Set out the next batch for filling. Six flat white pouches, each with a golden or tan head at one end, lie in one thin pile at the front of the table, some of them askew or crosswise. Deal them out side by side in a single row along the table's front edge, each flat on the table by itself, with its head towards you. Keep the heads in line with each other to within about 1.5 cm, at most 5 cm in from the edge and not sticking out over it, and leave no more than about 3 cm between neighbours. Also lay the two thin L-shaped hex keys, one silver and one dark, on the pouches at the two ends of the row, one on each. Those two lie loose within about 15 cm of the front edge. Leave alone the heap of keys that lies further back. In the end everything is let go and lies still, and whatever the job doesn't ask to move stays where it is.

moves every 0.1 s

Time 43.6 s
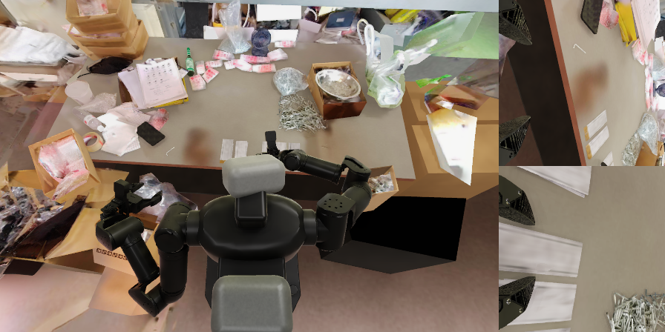C563 R519810425495581559599499511070e594735348 L390776366532558575592498462093e423757256

R490478500500503500500
R467477502501508501500
R450484502501513501500
R437496496499513501500
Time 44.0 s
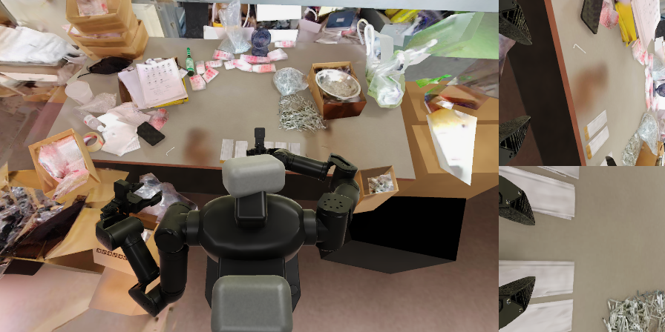C563 R504803425503580559600499496070e582738353 L390776366532558575592498462093e423757256

R443502497499514500500
R451506497500512500500e439517503
R458509497500510500500e446512499
R475511498499507501500
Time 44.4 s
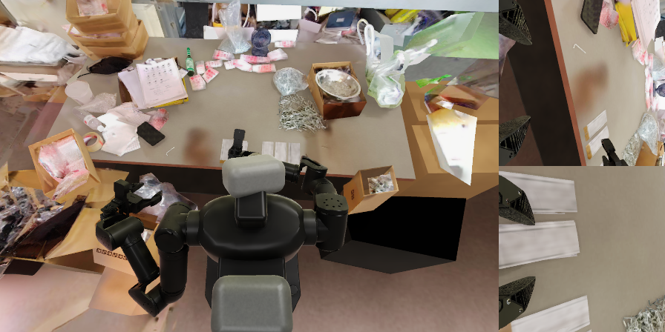C563 R485805424512580558598500480070e558744354 L390776366532558575592498462093e423757256

R487512499499504500500
R498509500
R498503498
hold
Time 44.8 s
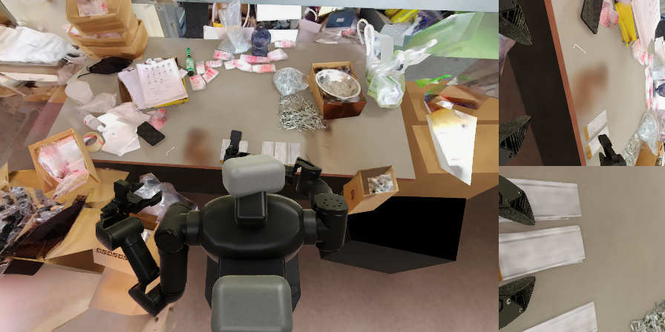C563 R483807424514581557597499477070e554745354 L390776366532558575592498462093e423757256

hold
R502505505
R503510511
R503507508
R501501503
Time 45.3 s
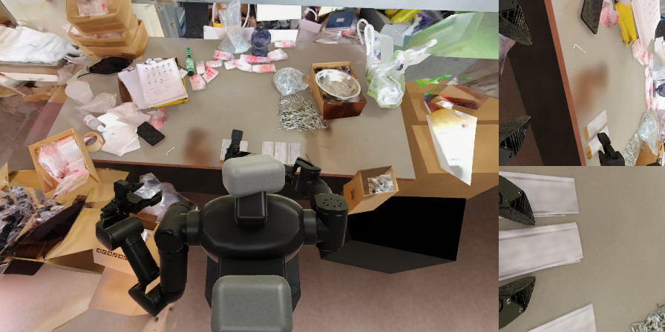C563 R484810426514581557597499477070e553745354 L390776366532558575592498462093e423757256

R499499500500499500495
R500500500500499500495
R500500500500500500494
R500500500500500500494
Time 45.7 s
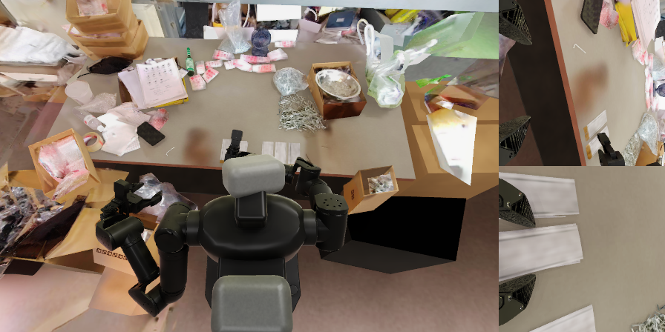C563 R484810426514581557597499477064e553745354 L390776366532558575592498462093e423757256

R500499500500500500494
R501499500500500500494
R501500500500500500494
R501500500500500500494
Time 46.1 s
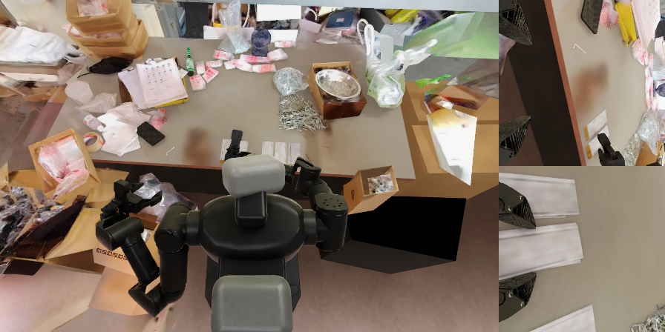C563 R484810426514581557597499477060e553745354 L390776366532558575592498462093e423757256

R501500500500500500495
R501500500500500500495
R506491500500500500507
R512482500
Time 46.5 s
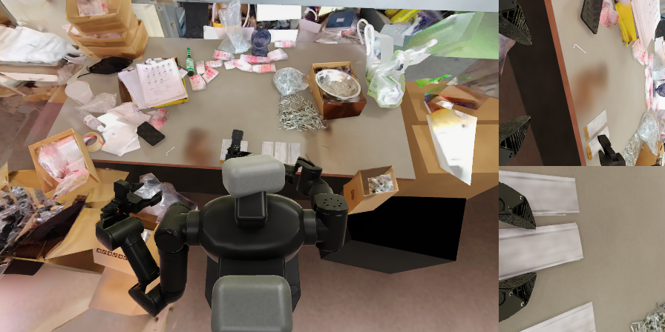C563 R486808426514581557597499477060e556745354 L390776366532558575592498462093e423757256

R527484502
R539490502501501500500e538493501
R538497501e534494500
R528498500
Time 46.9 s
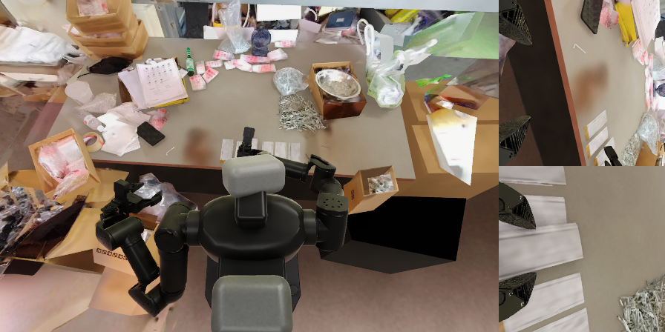C563 R499805427515580558597499476060e567743354 L390776366532558575592498462093e423757256

R514499500
R505500500
R498499499
hold
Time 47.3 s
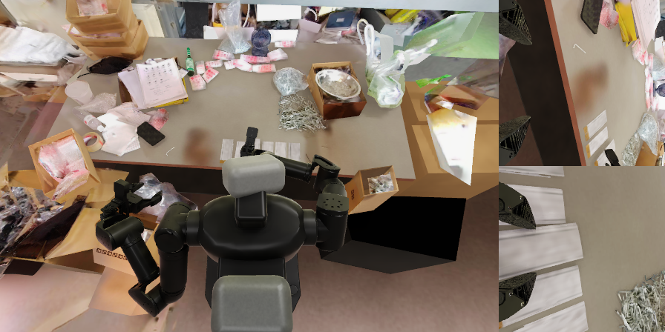C563 R502805427515580558597499476060e570743354 L390776366532558575592498462093e423757256

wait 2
R499506500
R500513500
R501514500
R501512499
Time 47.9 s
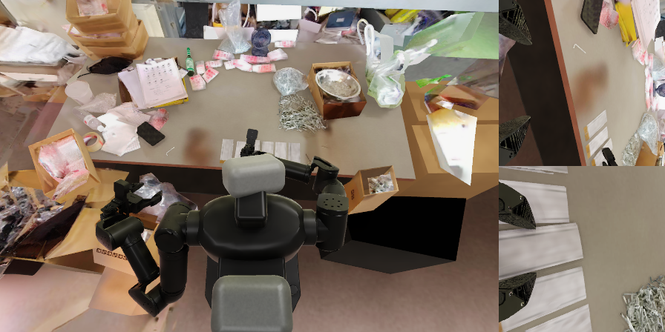C563 R501809427515580558597499476060e570744353 L390776366532558575592498462093e423757256

R500506500
R500503500
R500501500500501500514
R500501500500501500510e500494505
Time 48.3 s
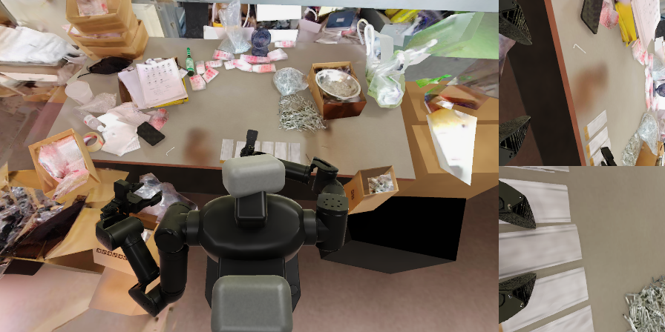C563 R501810426515581557597499476065e570744353 L390776366532558575592498462093e423757256

R500501500500500500507e501493505
R501499502
R502499501
hold
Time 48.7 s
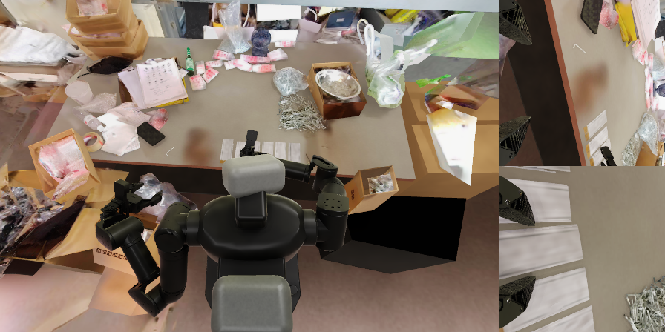C563 R501810426515581557597499476069e570742354 L390776366532558575592498462093e422757256

hold
hold
R503489501 L499504512499502501495
R505478500 L499507525499504501495
R521475499500494500495 L499510541498507502486
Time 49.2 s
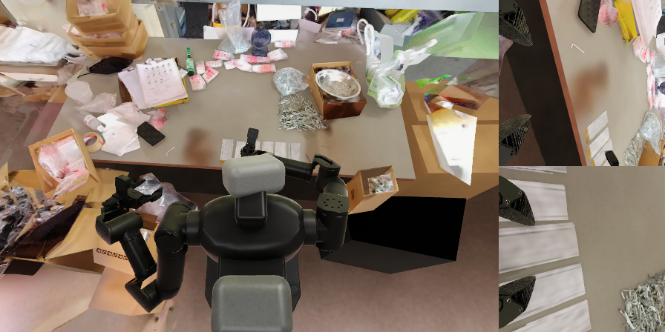C563 R503805425514581557598499478069e574740354 L389779372534559573591499458088e416757261

R537479496500489501495 L498514550497508502488e454497536
R552487496501489500494 L498514555497509503481e454495543
R551493494501488500494 L498516555497509503486
R553498492500488500494 L498515556497509503481
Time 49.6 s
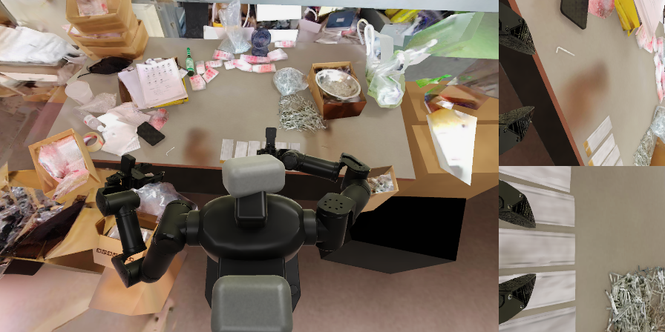C563 R522801423502581559600500496062e597731348 L388785394540564566585500448069e399755278

R553498492500488500494 L498516556497509503487
R553498492500488499494 L497515556497509503482
R554499493501487499494 L497516556496509503487
R554500493501487499494 L496518555497508503482
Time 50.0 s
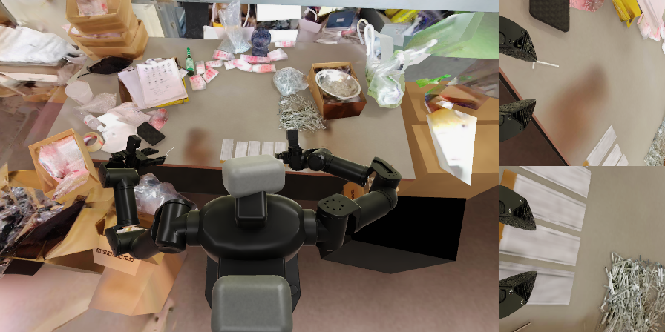C563 R543801420490581558599500516055e615720336 L386792417546568557578501437049e390750301

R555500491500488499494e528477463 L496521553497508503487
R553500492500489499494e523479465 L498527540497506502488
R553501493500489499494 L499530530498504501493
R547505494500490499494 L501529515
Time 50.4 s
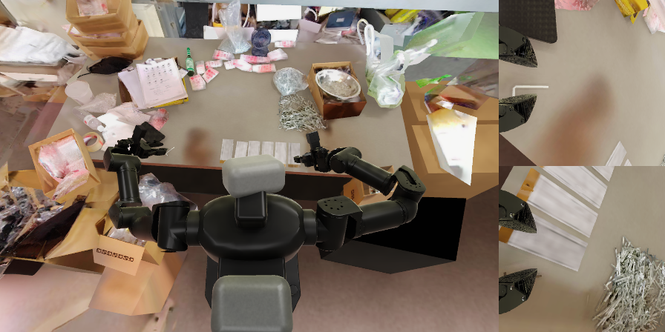C563 R563802417480580556594500535048e625711323 L385802432548571552572501431036e389745320

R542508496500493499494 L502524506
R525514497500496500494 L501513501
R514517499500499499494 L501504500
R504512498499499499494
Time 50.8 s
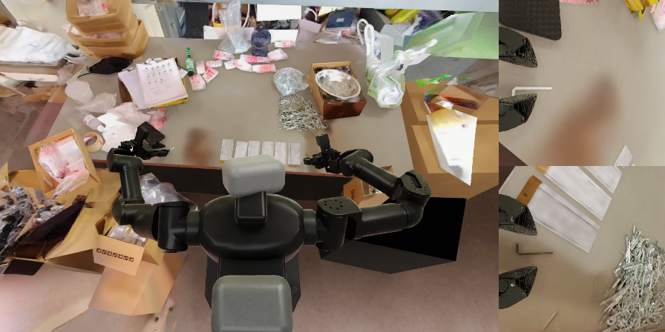C563 R572806417477580555592499540041e626709319 L385807432548571551572501431035e391746323

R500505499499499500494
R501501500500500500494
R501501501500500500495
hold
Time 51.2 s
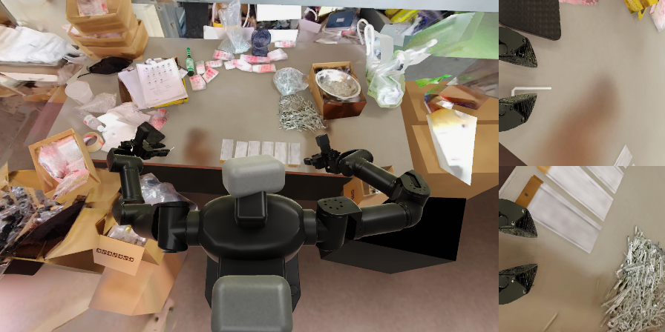C563 R572806417477580555592499540035e626709319 L385807432548571551572501431035e391746323

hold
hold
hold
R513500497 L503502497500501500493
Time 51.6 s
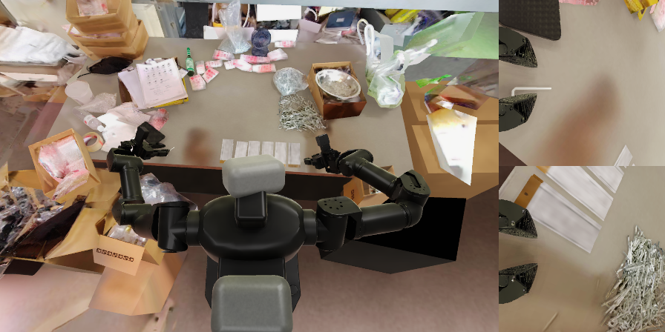C563 R573806417476580554591500541034e626709319 L385807432548571551572501431035e391746322

R526500495 L506503495500501500493
R540501494 L506504494500501500491
R542501492500500500500 L505504494500501500494
R535501493 L503502497
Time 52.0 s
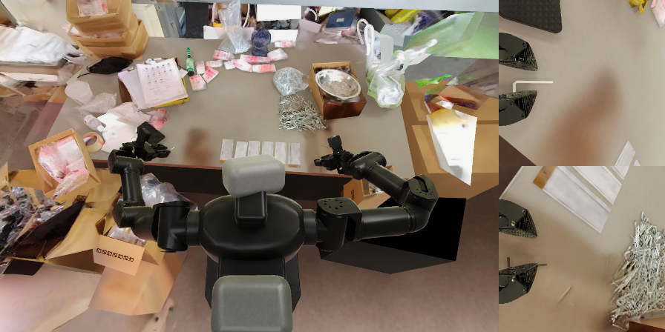C563 R587806415476580554591500541034e628706314 L387808431549571551571501430026e391747320

R527502495499500499500 L502501499
R512501498
R506500500
hold
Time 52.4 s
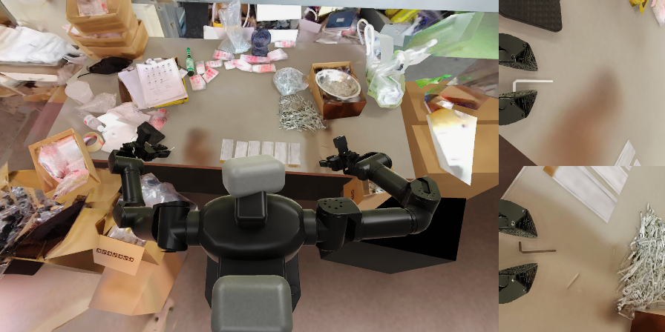C563 R591807414476581554591500542034e629704312 L387808430549571551571501430025e391747320

hold
L501502500500500500491
L501503500500500500491
L501504499499500500493
L500504499
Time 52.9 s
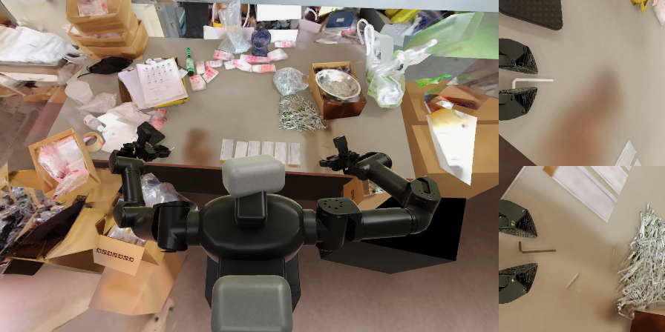C563 R591807414476581554591499542034e629704312 L388809430549571551572501430017e391747320

L500504500
L499504500
L500500500
L500500500
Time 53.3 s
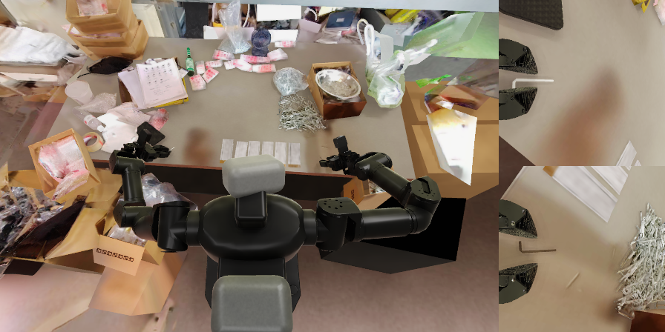C563 R591807414476581554591499542034e629704312 L388810431549571551572501430017e392747321

hold
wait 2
R499504502500497500494
R499508505500494500494
R499508505501496500488
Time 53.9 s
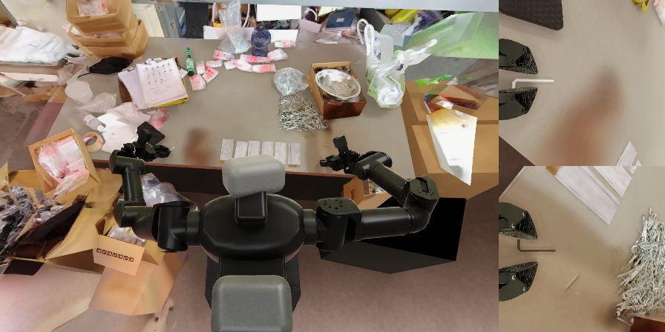C563 R591808415473581553589499546029e628705314 L388810431549571551572501430017e392747321

R499505502501499500488
R499504499499500500488 L500500500500500500494
R499503499499500500488 L500500500500500500494
R498501500500500500489 L500500500500500500492
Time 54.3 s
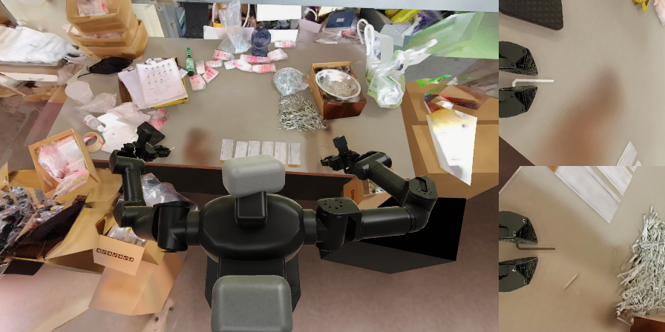C563 R592809415474581553589499546014e628706314 L388810431549571551572501430011e392747321

R498502499500499500491 L500500500500500500493
R497502499500499500493 L500500500500500500494
R498502499500500500494 L500500500500500500495
R498501499500500500495
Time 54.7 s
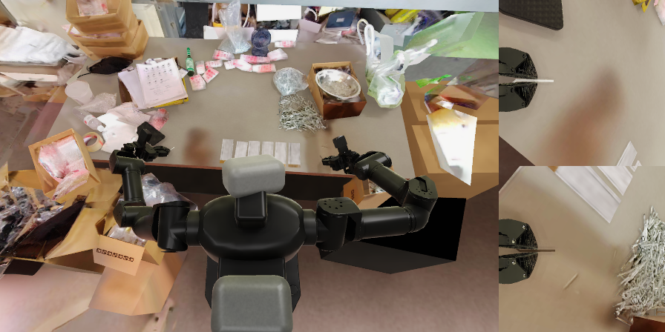C563 R592809415474581553589499546003e628706314 L388810431549571550572501430002e392747321

R497501499
R498502499
R498502499 L500500500500500500504
R494491500500501501504 L505490500
R489480501500502501500 L510479499500498500500
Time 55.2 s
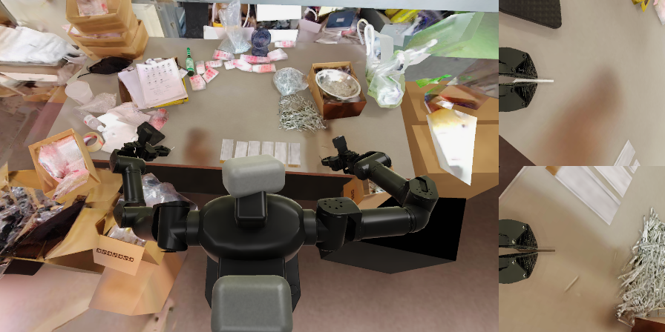C563 R590807415474581552589500545002e628706314 L389807430548572550572500431002e392748320

R479479507501504500500 L519480500501497500500
R471486510501506500500 L526488499501496500500
R476494505 L520496498
R490497502 L507498499
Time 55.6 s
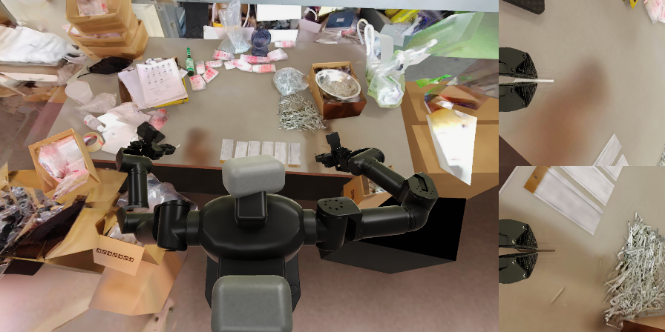C563 R583803417477581554592500540002e628706316 L397803430547571553575500433002e393751316

L498499500
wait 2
R490499503500502500500 L510500500500498500500
R480498505500504500500 L522500499500496500500
R463498508501506501500 L541499498501494500500
